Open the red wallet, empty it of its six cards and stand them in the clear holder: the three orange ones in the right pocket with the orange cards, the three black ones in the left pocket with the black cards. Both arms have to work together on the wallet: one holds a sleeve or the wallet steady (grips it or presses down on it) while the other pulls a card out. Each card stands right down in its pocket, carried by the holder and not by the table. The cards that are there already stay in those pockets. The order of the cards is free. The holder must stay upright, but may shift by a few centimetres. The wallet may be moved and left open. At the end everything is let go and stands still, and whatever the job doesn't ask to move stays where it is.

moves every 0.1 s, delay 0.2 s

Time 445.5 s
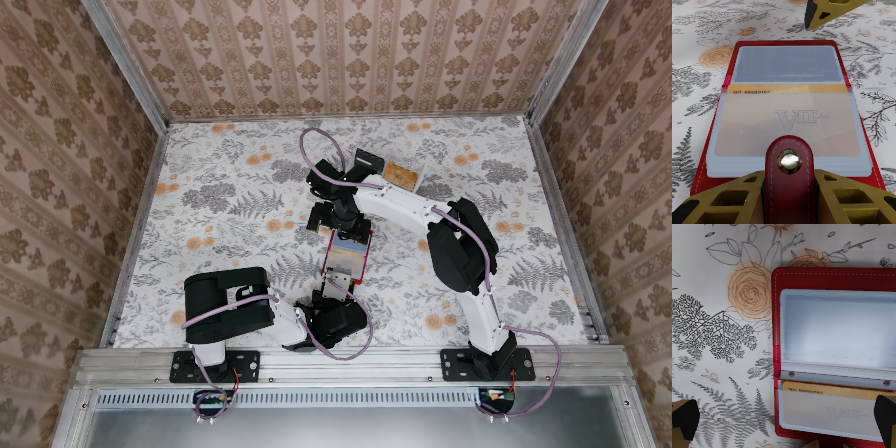C560 R492723370483598508596518478093 L494735347520542589597503477021

R528532475489503483500 L503499498
R528532476489503483500 L503499498
R528532475489503483500 L503499498
R528532475489503483500 L503499498
R528532476489503483500 L503499498
R528532476489503483500 L503499498
R528532475489502483500 L503499498
R500500500500500500500 L503499498
L503499498
R501501499 L503499498
R508506492497500496500 L503499498
R512510487495500494500 L503499498
R514512485494500493500 L503499498
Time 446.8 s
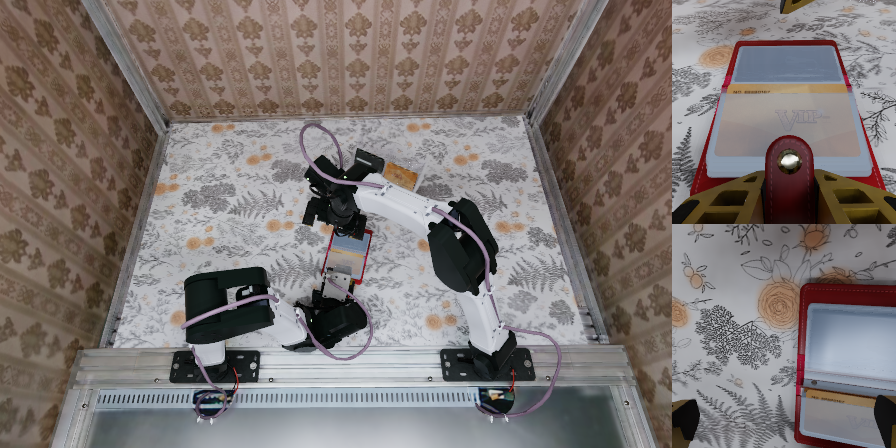C560 R488720373478597513595524480093 L494735347520542589597503477021

R514512484493500492500 L503499498
R515512484493500492500 L503499498
R517514482493501491500 L503499498
R519516481492501490500 L503499498
R521518479491501489500 L503499498
R523519478490501488500 L503499498
R524521477490501487500 L503499498
R526523475489501487500 L503499498
R527525474488502486500 L503499498
R529526472488502485500 L503499498
R530528471487502484500 L503499498
R532529470487502483500 L503499498
R533531469486502483500 L503499498
R533532468486502482500 L503499498
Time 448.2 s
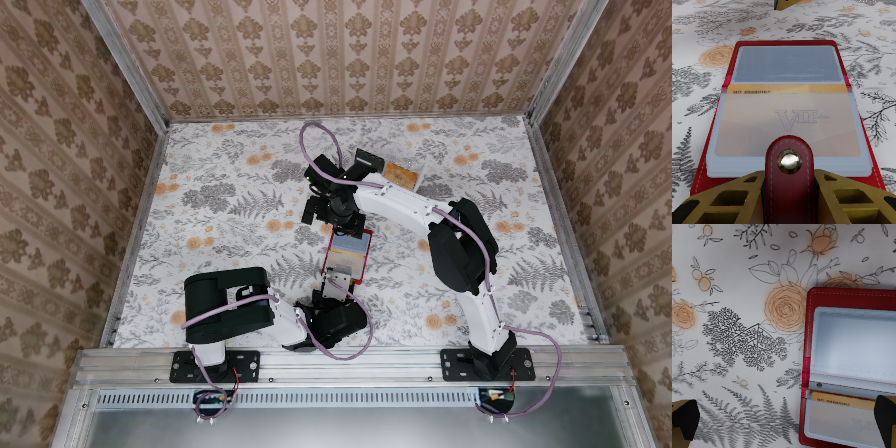C560 R488720373477596514595525480093 L494735347520542589597503477021

R534533468486502482500 L503499498
R534533468486503481500 L503499498
R535534467486503481500 L503499498
R535535467486503481500 L503499498
R535536467485503480500 L503499498
